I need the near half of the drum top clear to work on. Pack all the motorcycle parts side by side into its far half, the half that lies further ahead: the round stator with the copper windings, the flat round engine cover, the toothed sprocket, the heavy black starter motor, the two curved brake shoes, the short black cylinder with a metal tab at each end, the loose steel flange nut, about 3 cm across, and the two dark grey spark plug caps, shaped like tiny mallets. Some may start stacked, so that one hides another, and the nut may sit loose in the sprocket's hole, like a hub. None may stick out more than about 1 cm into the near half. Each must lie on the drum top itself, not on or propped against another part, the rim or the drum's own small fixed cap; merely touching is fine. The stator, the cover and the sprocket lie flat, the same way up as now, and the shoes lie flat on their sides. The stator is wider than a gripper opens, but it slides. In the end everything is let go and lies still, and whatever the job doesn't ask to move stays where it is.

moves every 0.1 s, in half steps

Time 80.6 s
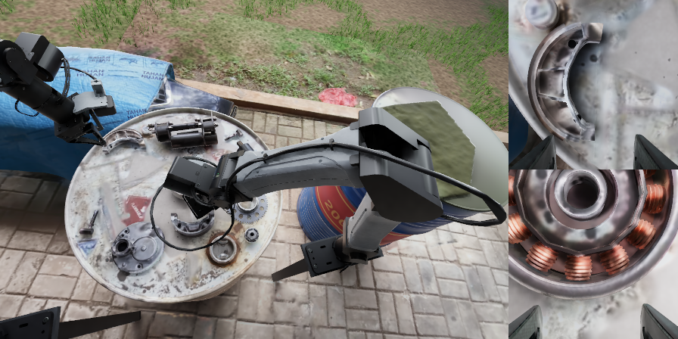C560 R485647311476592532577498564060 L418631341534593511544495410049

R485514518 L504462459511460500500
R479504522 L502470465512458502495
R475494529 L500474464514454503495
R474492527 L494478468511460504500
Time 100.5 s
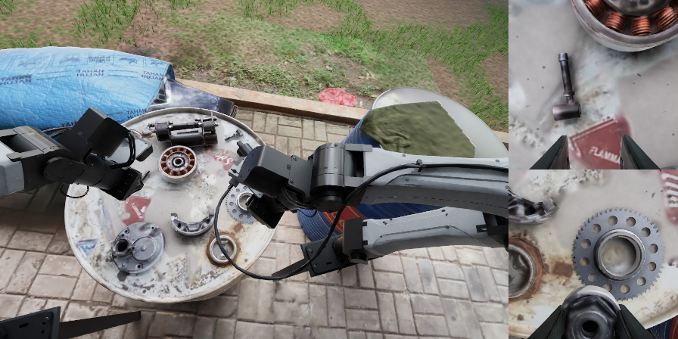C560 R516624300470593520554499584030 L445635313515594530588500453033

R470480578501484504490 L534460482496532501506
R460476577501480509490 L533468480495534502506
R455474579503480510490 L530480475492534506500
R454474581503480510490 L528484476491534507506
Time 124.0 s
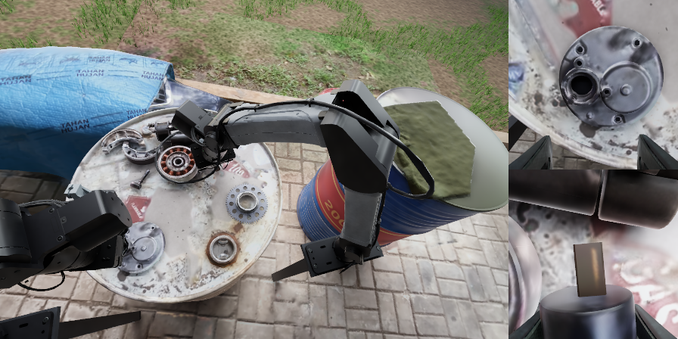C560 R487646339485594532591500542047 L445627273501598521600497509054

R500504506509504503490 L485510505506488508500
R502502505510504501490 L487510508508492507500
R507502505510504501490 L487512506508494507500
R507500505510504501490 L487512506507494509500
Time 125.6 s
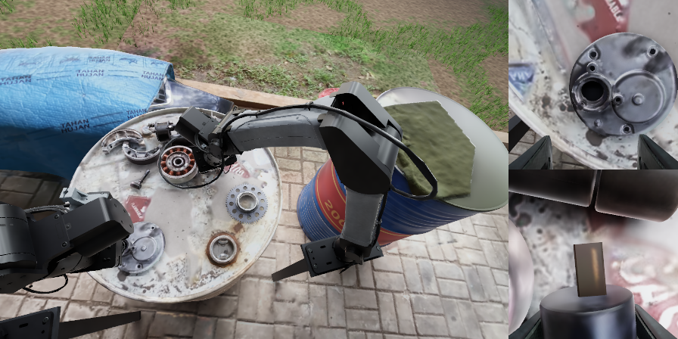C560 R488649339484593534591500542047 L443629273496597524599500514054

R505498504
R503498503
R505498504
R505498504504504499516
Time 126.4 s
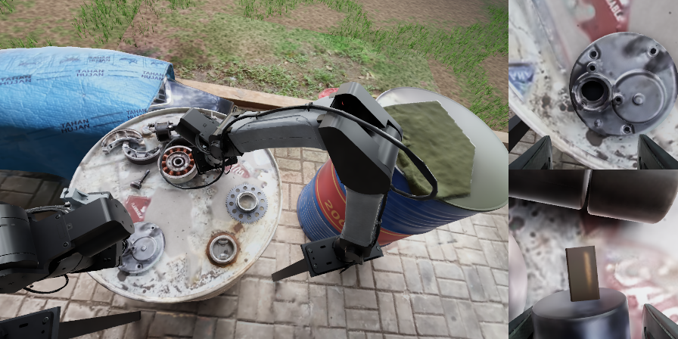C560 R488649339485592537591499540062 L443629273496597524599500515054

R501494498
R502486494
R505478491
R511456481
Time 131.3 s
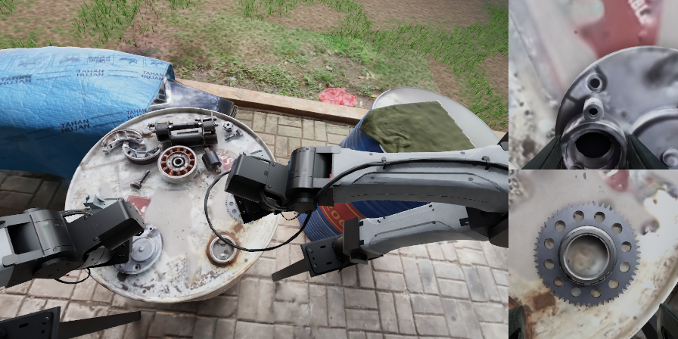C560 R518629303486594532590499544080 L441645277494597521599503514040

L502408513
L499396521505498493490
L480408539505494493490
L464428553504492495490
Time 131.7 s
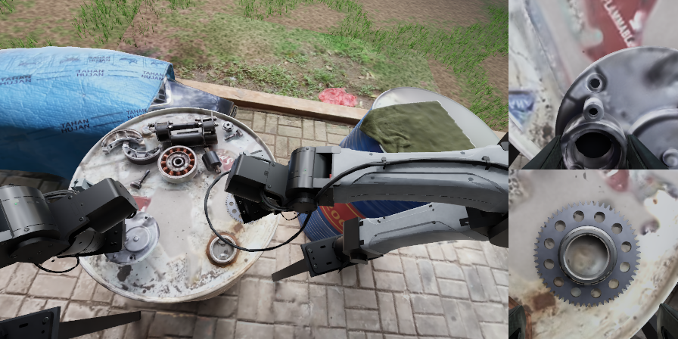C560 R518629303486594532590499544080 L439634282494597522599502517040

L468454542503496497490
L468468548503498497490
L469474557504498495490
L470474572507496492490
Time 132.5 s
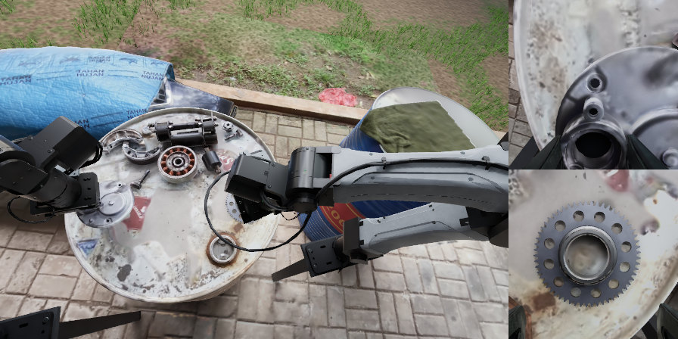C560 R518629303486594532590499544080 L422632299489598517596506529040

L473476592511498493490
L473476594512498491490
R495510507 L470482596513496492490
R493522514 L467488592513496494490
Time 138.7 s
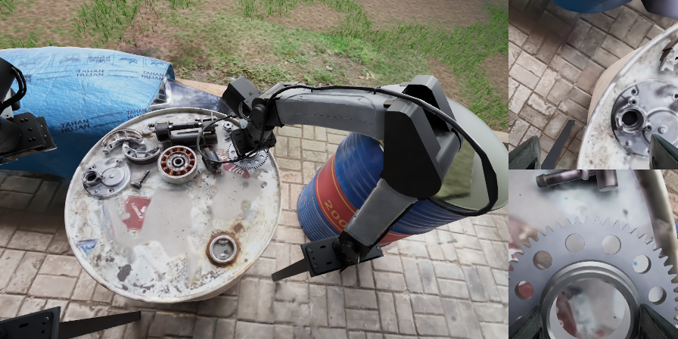C560 R514640345493596526591496541057 L398615319481593531587502549068

R472520526512496515490 L481460500509492503500
R473516529512498515490 L483458500509494503500
R474510527512500515490 L484458503509494503500
R474502527512500515490 L484458503509494503500
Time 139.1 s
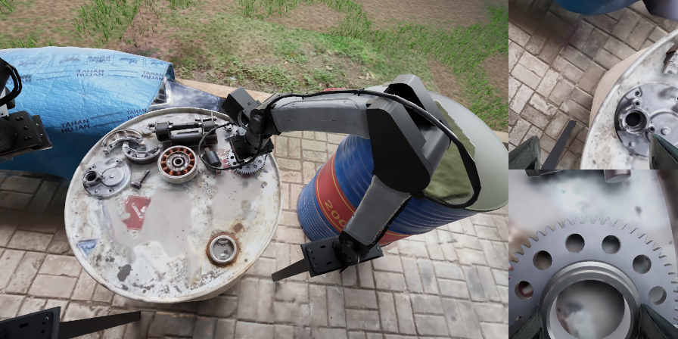C560 R513646345492596526591496542057 L397614319480593531586502550068

R474492525512500515490 L486462504510494501500
R477488522512500513490 L487466502508494501500
R482490515511500512490 L487466500508494501500
R485494512509500512490 L489464502510494501500
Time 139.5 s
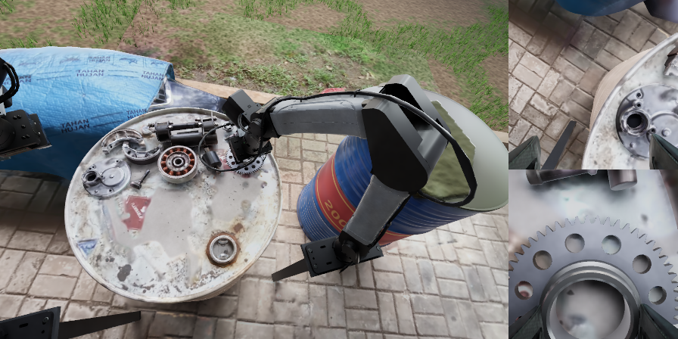C560 R512648347490595528591498542057 L396613319479593531586502551068

R492496506507500509490 L489464502510494501500
R496498501506500506490 L490466503510496501500
R498498499504500506490 L491476501506496502500
R499496497 L493480502
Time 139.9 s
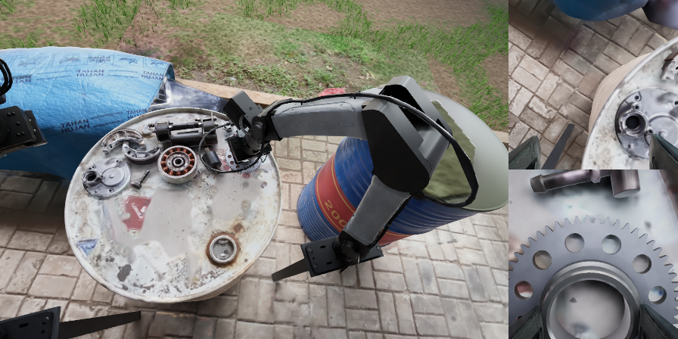C560 R512648347487594530591499542057 L395611319479592533586501552068

R500496500 L493482502
R501496498 L493482502
R501496498 L494486500
R499496497 L496490499
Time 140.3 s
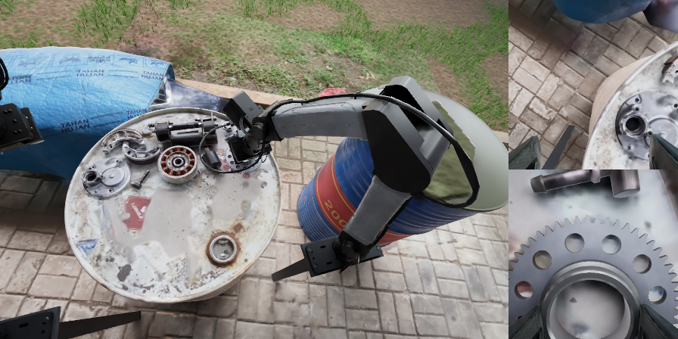C560 R512648347487594531591499542057 L395609319478592533585501553068

R501496498 L498494499
R500496500
R500496500
R498496499
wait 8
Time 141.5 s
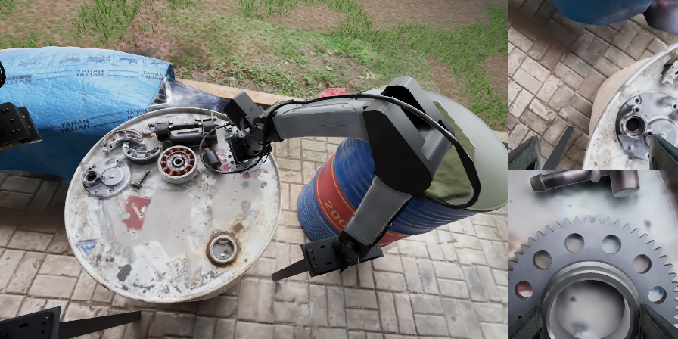C560 R512648347487594531591499542057 L395608319477591534585501553068

hold
R499496502
R499496502
R499496504
R497496503
R497496501
R497496501
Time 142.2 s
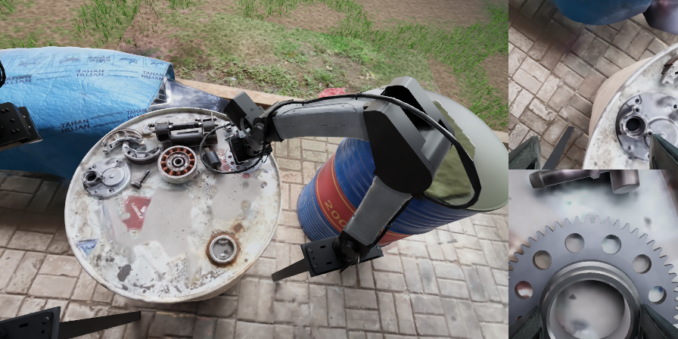C560 R512648347487594530591500541057 L395608319477591534585501553068

R499496504502500501518
R499496504502500501518
R499496504502500501516
hold
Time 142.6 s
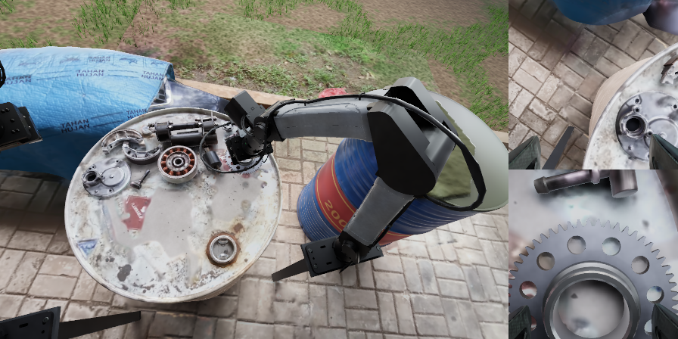C560 R512647347486594531591500541074 L395608319477591534585501553068

R499506502
R499506502
R499498496
R501490492
R506468483
R509446476
R512422472
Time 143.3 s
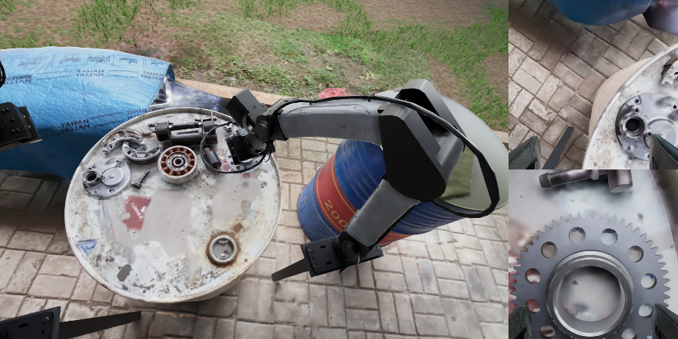C560 R513643345486594531591500542074 L395608319477591534585501553068

R516410474
R531406490501508498500
R546408502501512498500
R562408518501520496500
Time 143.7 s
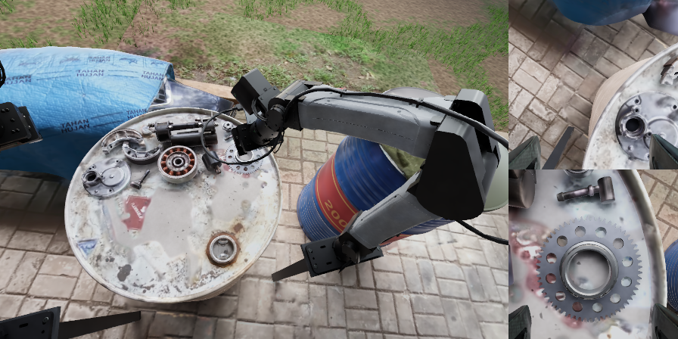C560 R515627344484593534591501540074 L395608319477591534585501553068

R571408532503524497500
R570410536503526497500
R567416532503524497500
R552436521501520496500
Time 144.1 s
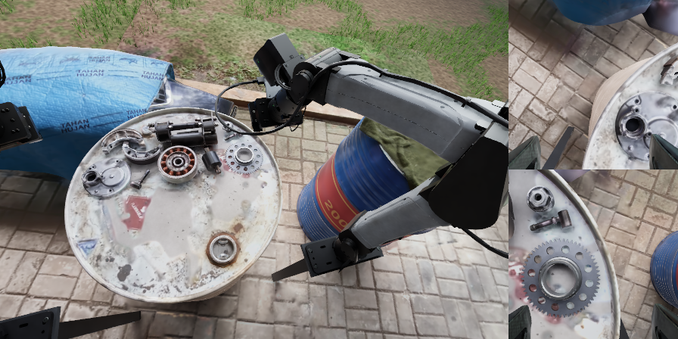C560 R524613351487591539596501529074 L395608319477591534585501553068

R538454512499516496500
R525478501497510497500
R515488499497506497500
R511494500
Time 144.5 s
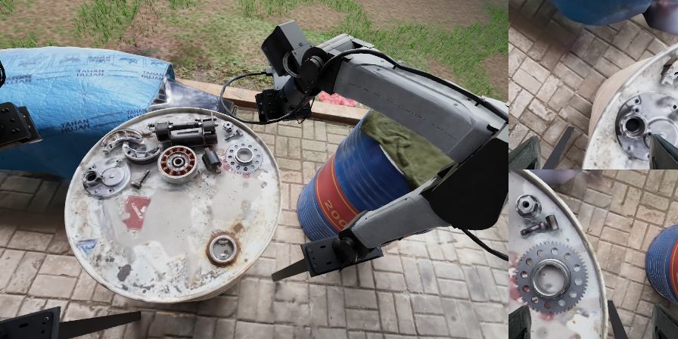C560 R528610352490592539597500525074 L395608319477591534585501553068

R506494500
R505492504
R505492504
R503492503
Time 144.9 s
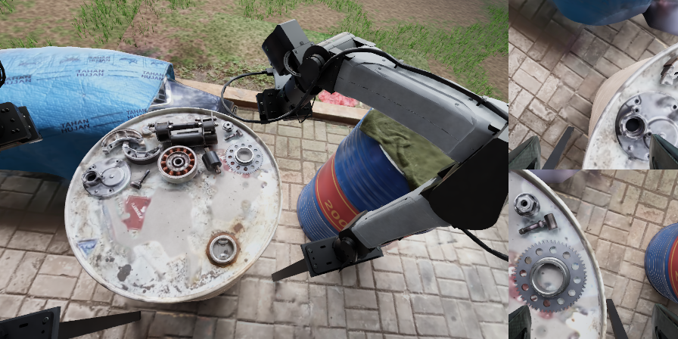C560 R528609352491592539597500525074 L395608319477591534585501553068

R501496503
hold
hold
hold
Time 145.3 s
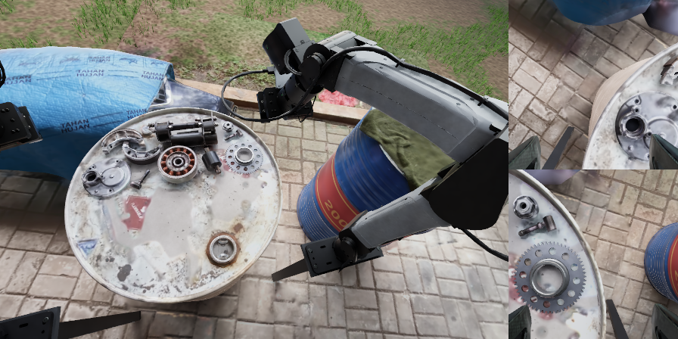C560 R528608352491592539597499524074 L395608319477591534585501553068

hold
hold
hold
hold
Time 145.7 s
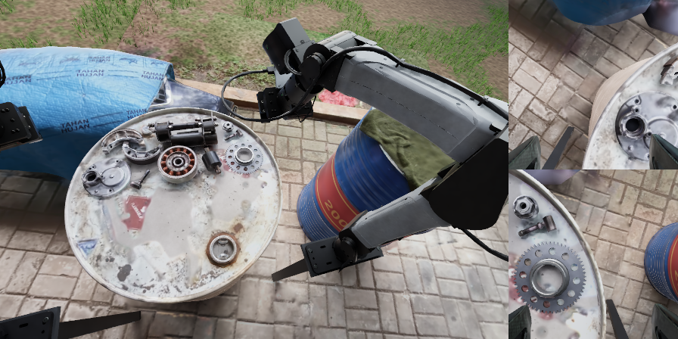C560 R528608352491592539597499524074 L395608319477591534585501553068

hold
hold
hold
hold
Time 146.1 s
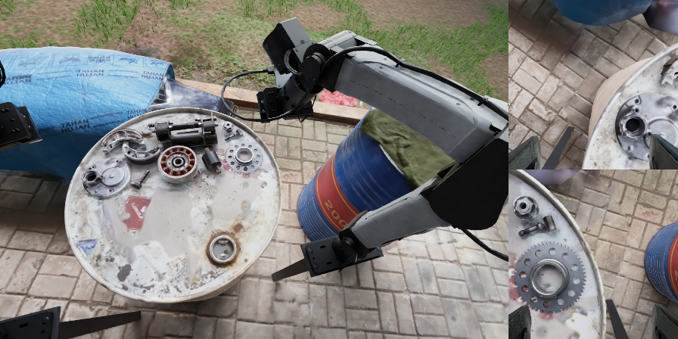C560 R528608352491592539597499524074 L395608319477591534585501553068

hold
hold
hold
hold
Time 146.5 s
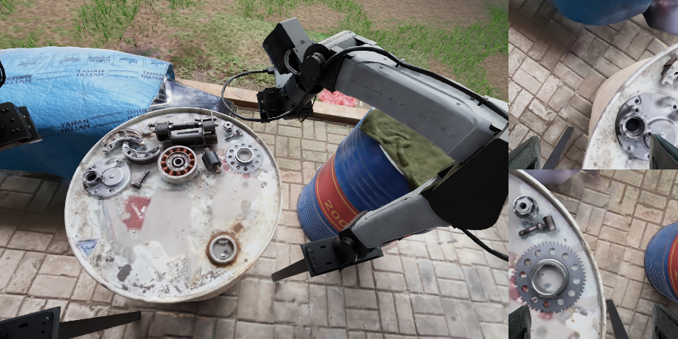C560 R528608352491592539597499524074 L395608319477591534585501553068

done
